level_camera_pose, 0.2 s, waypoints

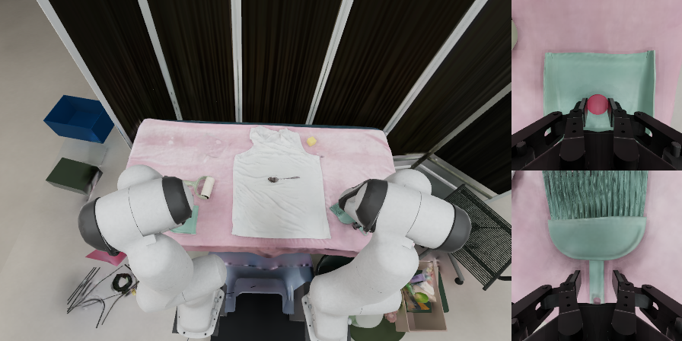R 501 1142 386, 0 100 0, 85 0 52, 42. L -316 1138 409, 0 100 1, 0 1 -100, 26. Camera 1164, 2 86 50, 100 -2 0
R625785346500600500585500552042 L421784352500600501500501400026

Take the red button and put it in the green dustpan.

R625786346499600500585501552042 L421784352500600501499501400000
